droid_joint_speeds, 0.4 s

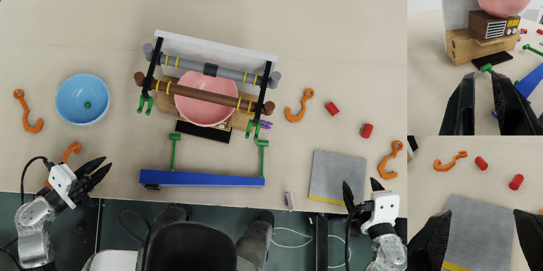R joints 19 -40 -42 -14 32 30 48, 236 -329 94, 88 24 -41, 26 -97 0, 57. L joints 31 37 46 -29 -49 23 -58, 198 222 144, 77 -62 -17, -61 -79 11, 15. Camera 77 -5 940, 26 3 -97, 13 -99 0

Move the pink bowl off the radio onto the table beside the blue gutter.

[-0.27, 0.16, 0.08, 0.22, -0.14, 0.22, -0.57, 0.32, -0.41, 0.30, -0.23, 0.52, 0.09, -0.31, -0.64, 0.82]
